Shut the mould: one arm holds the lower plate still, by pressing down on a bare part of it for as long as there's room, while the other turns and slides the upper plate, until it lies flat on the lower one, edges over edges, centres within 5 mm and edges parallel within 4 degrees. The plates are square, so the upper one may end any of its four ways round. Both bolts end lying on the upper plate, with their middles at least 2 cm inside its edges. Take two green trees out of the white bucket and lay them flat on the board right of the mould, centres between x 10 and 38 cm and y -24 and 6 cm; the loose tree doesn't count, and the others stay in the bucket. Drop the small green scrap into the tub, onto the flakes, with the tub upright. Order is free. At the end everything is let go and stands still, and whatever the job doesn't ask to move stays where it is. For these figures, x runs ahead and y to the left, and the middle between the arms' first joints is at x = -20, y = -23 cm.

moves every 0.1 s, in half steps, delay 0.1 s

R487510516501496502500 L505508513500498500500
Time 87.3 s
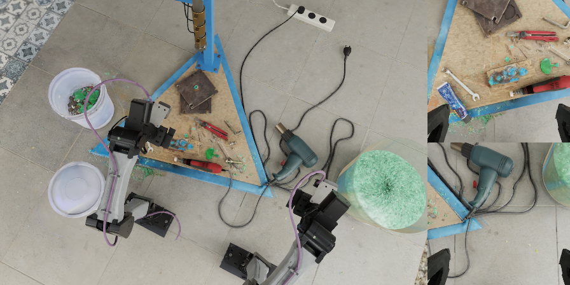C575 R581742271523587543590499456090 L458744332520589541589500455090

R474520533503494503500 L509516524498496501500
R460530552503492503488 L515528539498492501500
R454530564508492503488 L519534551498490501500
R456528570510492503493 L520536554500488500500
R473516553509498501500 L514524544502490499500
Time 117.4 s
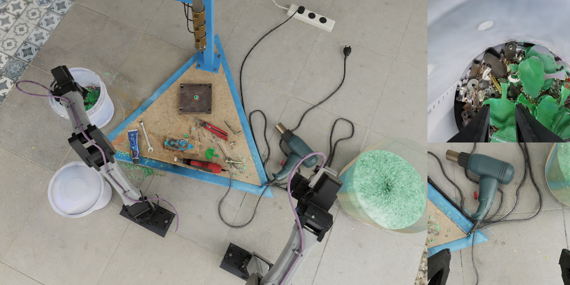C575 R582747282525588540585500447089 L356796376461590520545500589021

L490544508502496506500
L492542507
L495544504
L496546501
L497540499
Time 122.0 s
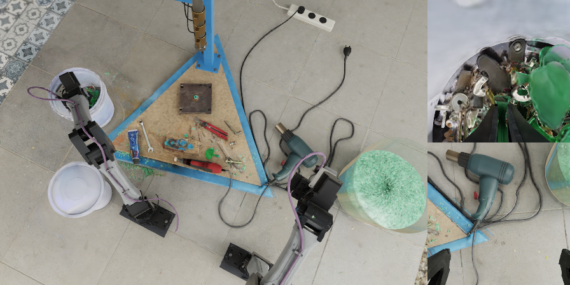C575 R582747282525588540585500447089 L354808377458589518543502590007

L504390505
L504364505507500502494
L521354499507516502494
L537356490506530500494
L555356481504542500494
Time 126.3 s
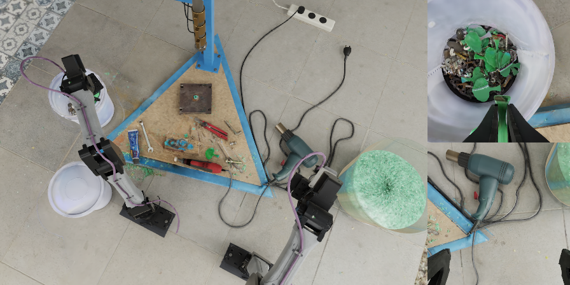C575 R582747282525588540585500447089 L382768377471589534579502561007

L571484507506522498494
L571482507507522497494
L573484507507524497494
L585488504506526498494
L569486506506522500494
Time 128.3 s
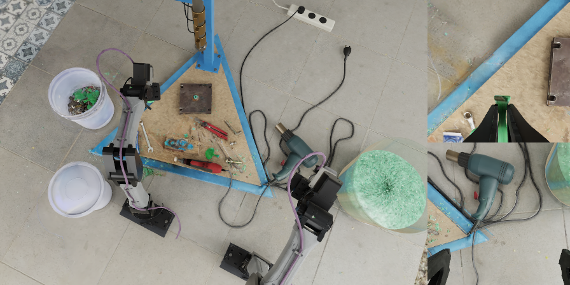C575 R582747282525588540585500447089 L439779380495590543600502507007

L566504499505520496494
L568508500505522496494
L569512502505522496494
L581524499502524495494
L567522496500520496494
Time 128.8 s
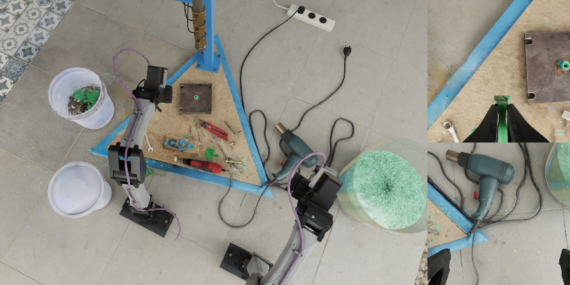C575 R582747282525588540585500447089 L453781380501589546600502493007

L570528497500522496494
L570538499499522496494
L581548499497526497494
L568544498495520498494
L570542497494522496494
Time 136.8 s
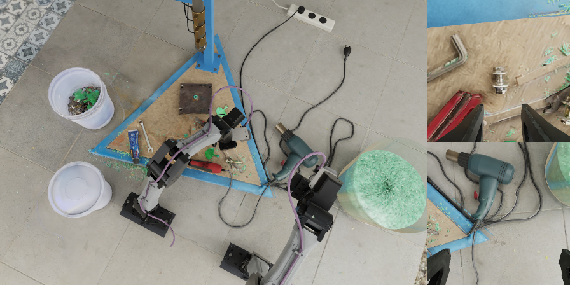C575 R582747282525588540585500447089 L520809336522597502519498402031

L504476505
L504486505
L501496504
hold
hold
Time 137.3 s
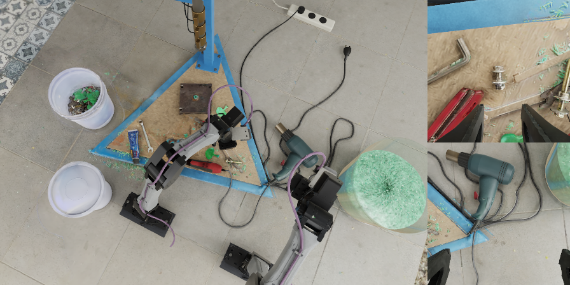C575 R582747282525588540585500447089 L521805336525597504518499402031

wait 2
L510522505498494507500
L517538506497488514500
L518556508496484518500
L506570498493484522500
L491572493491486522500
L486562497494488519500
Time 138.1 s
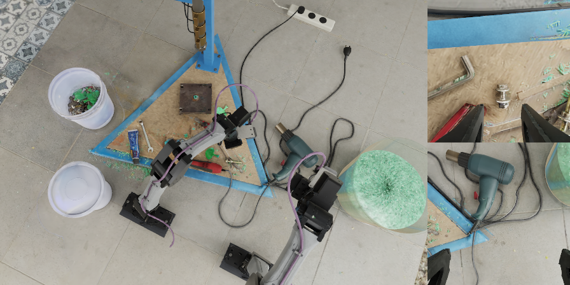C575 R582747282525588540585500447089 L526808337522597504522499402031

L490554502497490514500
L491550499499492513500
L491552499498494511500
L494552500500496511500
L494552500499496509500
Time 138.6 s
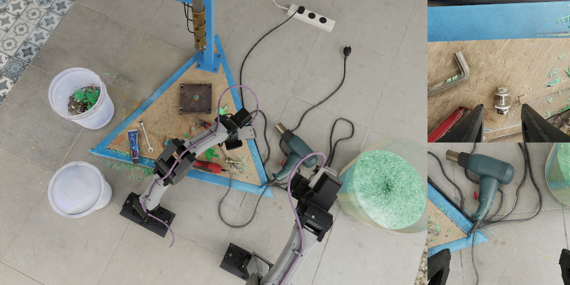C575 R582747282525588540585500447089 L525812337519598504525499403031

L491552499499496509500
L490548497499496509500
L488546496497496510500
L485546493496496512500
L484548491496496512500
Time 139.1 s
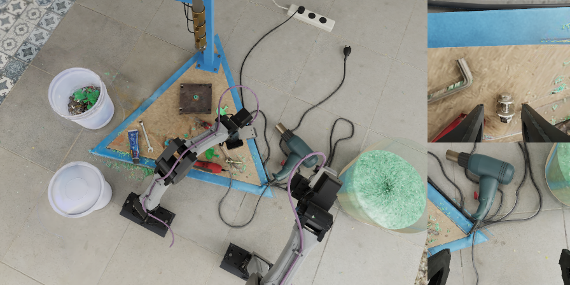C575 R582747282525588540585500447089 L526813338520598505525500403031

L484546491496496512500
L485544493496496512500
L485538493497498510500
L489524493498498507500
L495508498
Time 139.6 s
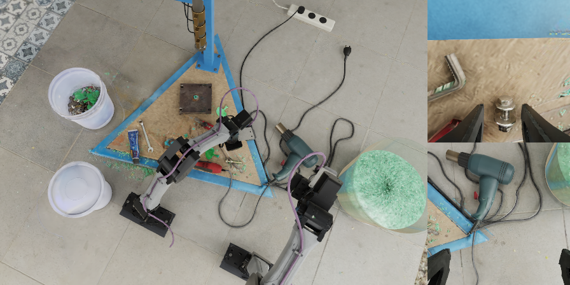C575 R582747282525588540585500447089 L525818337515599503527499404031

hold
hold
hold
hold
L501498502500500500469
L501498502500500500469
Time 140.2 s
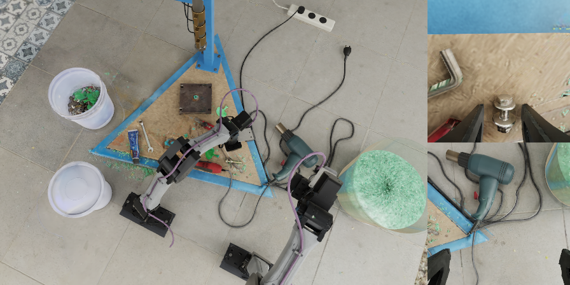C575 R582747282525588540585500447089 L524819337514599504527500404024

L501498502500500500483
L501498502500500500483
L501498502500500500483
hold
hold
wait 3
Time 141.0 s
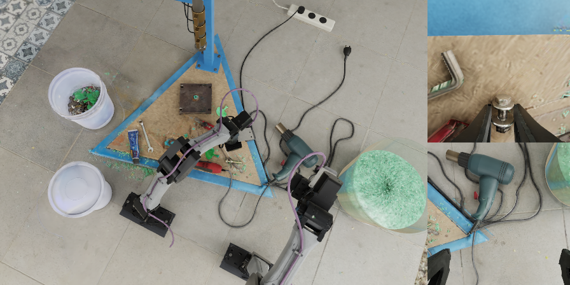C575 R582747282525588540585500447089 L524819338514599504527500404018

L499488498
L500478500
L488454513499496498490
L476432528501494497490
L454420549501488497490
L437408571502482495490
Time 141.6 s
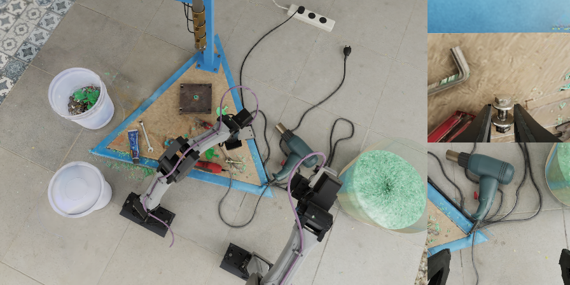C575 R582747282525588540585500447089 L523816339513599503529499404018

L431420577504480494490
L433434572506480493490
L442452560506482493490
L445462557504482494490
L447464563505480492490
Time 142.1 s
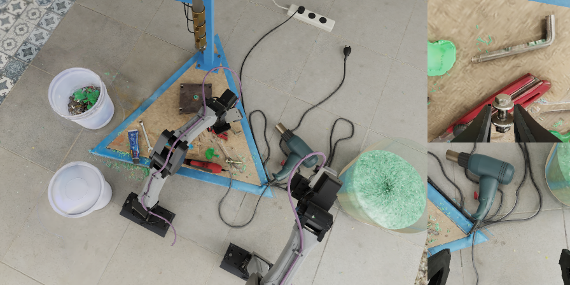C575 R582747282525588540585500447089 L510809354512599505544499410018

L445468570507478491490
L463478548504486494490
L462488546502486495490
L459494550500484496490
L449502558500480496490
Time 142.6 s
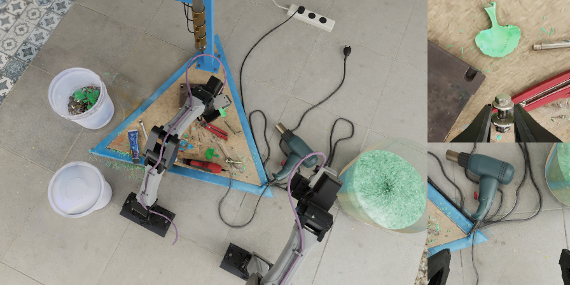C575 R582747282525588540585500447089 L500804366514598511555501416018

L457504544499484496490
L455502545499482496490
L456500549499482496490
L452500559500478494490
L461502543498484494490
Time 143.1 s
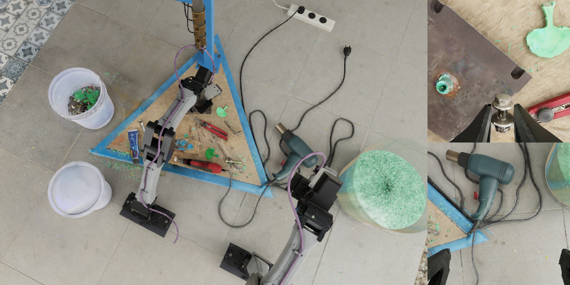C575 R582747282525588540585500447089 L491805377513598514564502423018

L453504541498482494490
L455502545498480494490
L451502557498478494490
L462502542498482494490
L461512534498484494490
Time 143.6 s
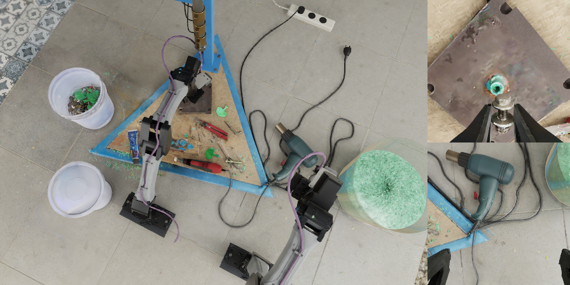C575 R582747282525588540585500447089 L481805389513598517574502432018

L468518523498486494490
L473520530502488493490
L478516527502490493490
L487518522502492495490
L496516517502496495490
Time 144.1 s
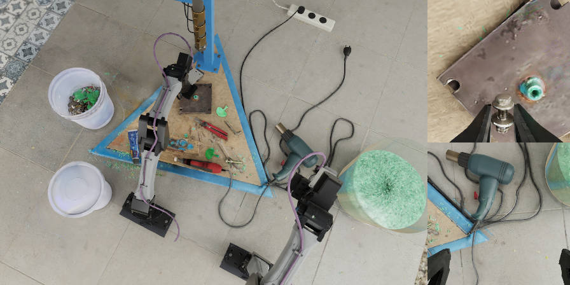C575 R582747282525588540585500447089 L475809394512598517579501439018

L504518509
L505520509500498496490
L505518507
L504520505
L505518507
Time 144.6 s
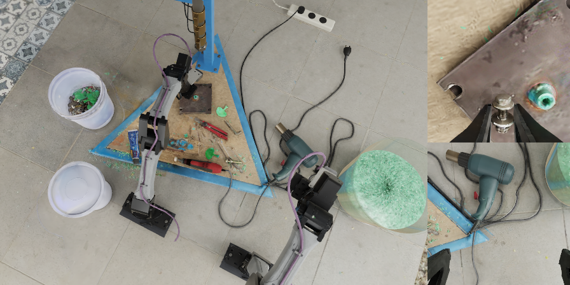C575 R582747282525588540585500447089 L474812395511598517580501440018

L505518507
L503520503
L502520499
L502516499
L502512499
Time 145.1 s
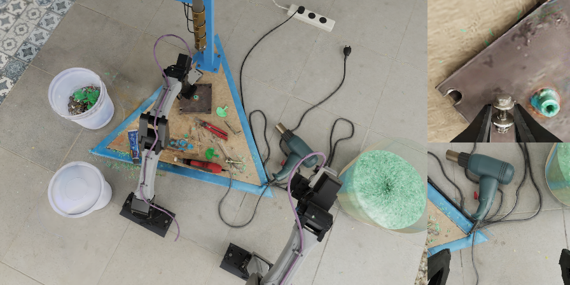C575 R582747282525588540585500447089 L474813396512598518580501440018

L503510501
L502510499
L502508499
L502506499
hold
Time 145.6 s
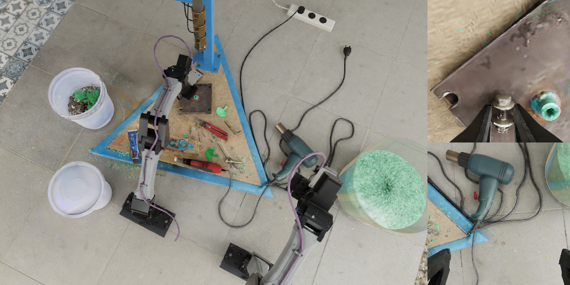C575 R582747282525588540585500447089 L475815395513598517580500440018

hold
hold
hold
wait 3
L499500498498500501514
L499500498498500501512
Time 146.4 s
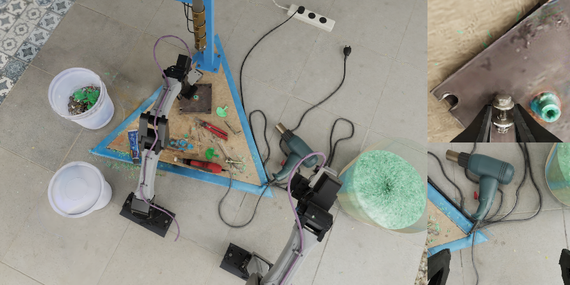C575 R582747282525588540585500447089 L475815396514598518580500440018

L499500498498500501510
L500496500
L501478502
L501466502
L492440501506500498500
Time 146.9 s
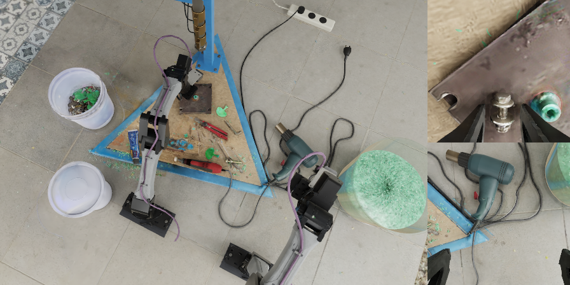C575 R582747282525588540585500447089 L475814396513598517580499440029

L482422498510500498500
L445408495508496499500
L414384498512490498500
L401382505516490496500
L404396500516490498500
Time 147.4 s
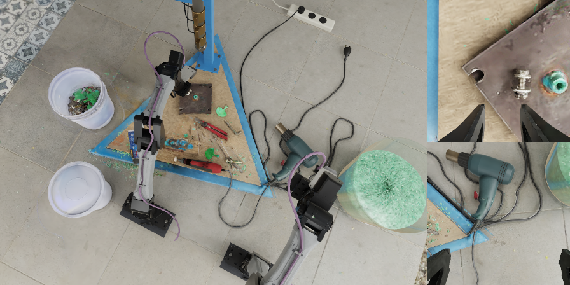C575 R582747282525588540585500447089 L466806396513597519583499444029

L419414496516494498500
L455438494513500500500
L458436501516502498500
L451428506518500497500
L438418506520498497500
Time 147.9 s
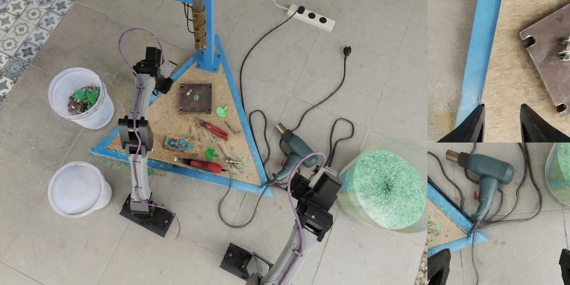C575 R582747282525588540585500447089 L450797395512597523587500451029

L443422507521498499500
L442420505521498499500
L445422501521500499500
L439420504521498499500
L452428503519500499500
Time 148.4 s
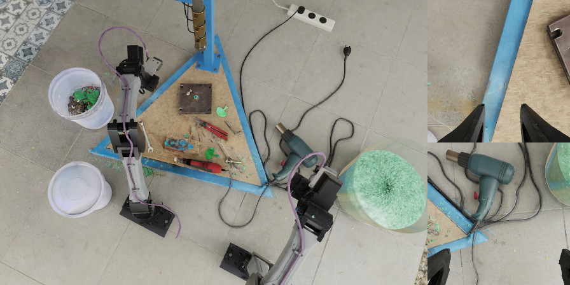C575 R582747282525588540585500447089 L437790396512595529590502456029

L446426503519498499500
L444420504521498499500
L436408505523498500500
L448412505522498500500
L447408501522498500500
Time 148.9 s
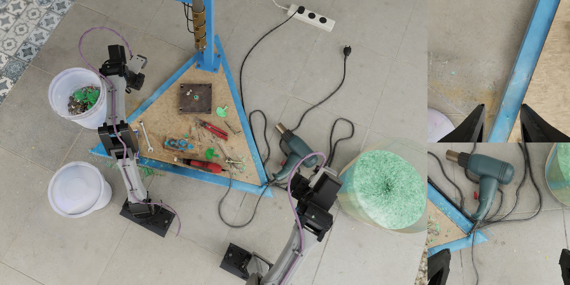C575 R582747282525588540585500447089 L423785396512593534592502462029

L448410498522500500500
L438408495522498500500
L451418495520500501500
L446424488520498501500
L446428482520498501500
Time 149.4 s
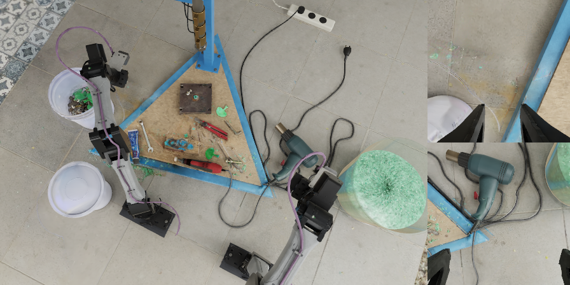C575 R582747282525588540585500447089 L409778396511591541595503468029

L441426480522498500500
L429426471524496502490
L427434465524496502490
L431440464524496502495
L435442465527496503500
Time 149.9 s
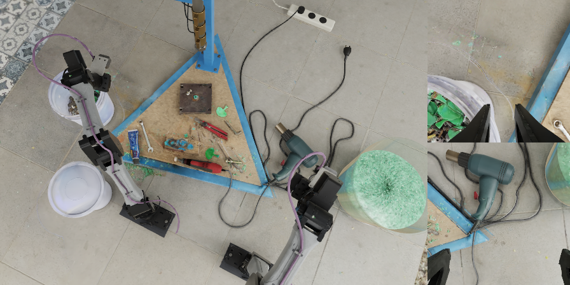C575 R582747282525588540585500447089 L394774390510588546597502475020

L437446464527496505500
L438448461527496505500
L455444478526500507500
L452448482528500507500
L449452479528500507500
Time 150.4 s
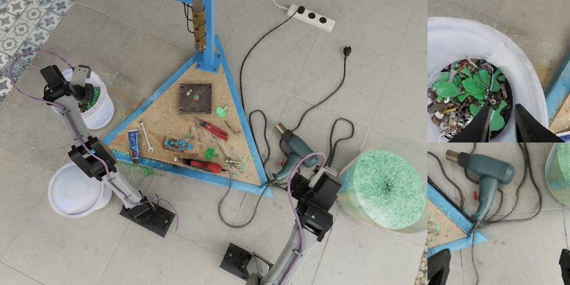C575 R582747282525588540585500447089 L380773380508585552599501483020

L445458474526498507500
L432468489526496507500
L431476509527498509500
L457476523522502509500
L467502542518504508500
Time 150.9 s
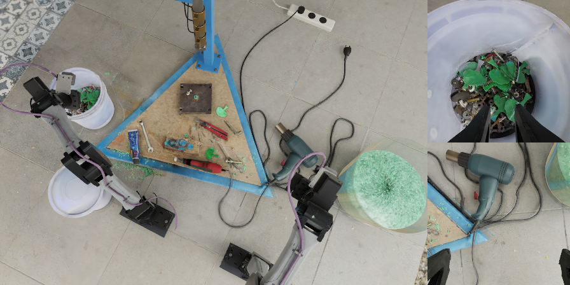C575 R582747282525588540585500447089 L367773375504580560599502490020

L469522561513504506500
L467526566513504506500
L471536564513502506500
L478540562513502506500
L484528555513502506500
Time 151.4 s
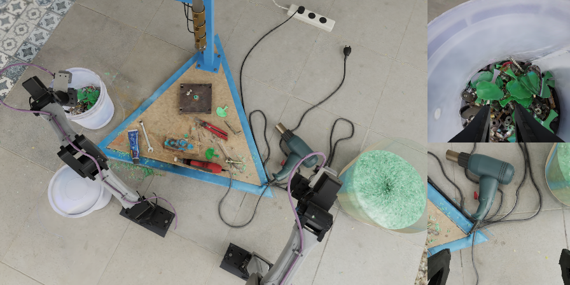C575 R582747282525588540585500447089 L360782382503578562600503491020

L493532554511504507500
L499532548511504507500
L500530545512504508500
L501518536511504507500
L504522528508502505500
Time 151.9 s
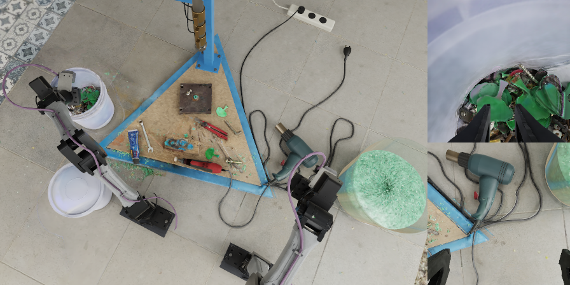C575 R582747282525588540585500447089 L358792389503577564600503491020

L505524526506502504500
L507526525506502504500
L507526525506502504500
L506522521504502505500
L505518519504502505500
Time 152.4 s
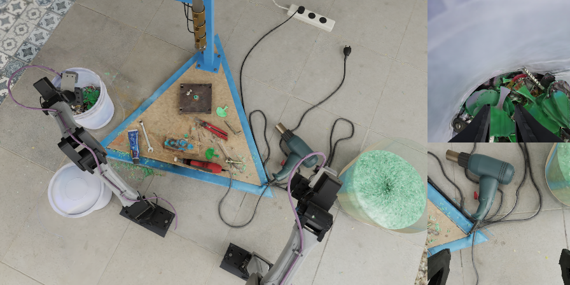C575 R582747282525588540585500447089 L358797391503576565600504491020

L505516519504502505500
L504516518
L506518517
L506514515
L507510512
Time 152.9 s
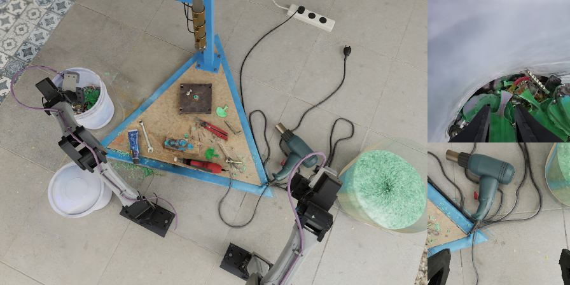C575 R582747282525588540585500447089 L358800392503576565599504491020

L506504511
L506502511
L506502511
L506502511
L505500509
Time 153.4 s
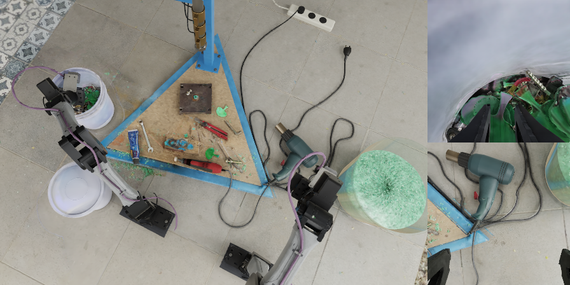C575 R582747282525588540585500447089 L358801393503575566599505490020

L502498506
hold
L496498500
L496496500
hold
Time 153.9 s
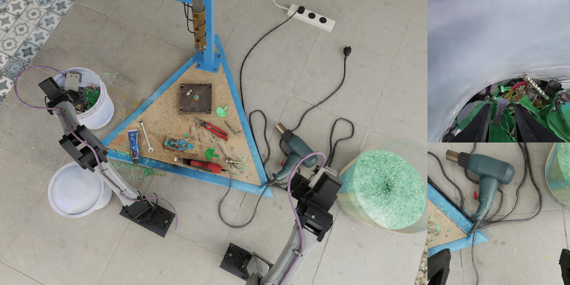C575 R582747282525588540585500447089 L359801394502575566599506490020

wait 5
L498506501
L497512503
L497514503
L498520505
L497524503
L497522503
L497524503
L501526502
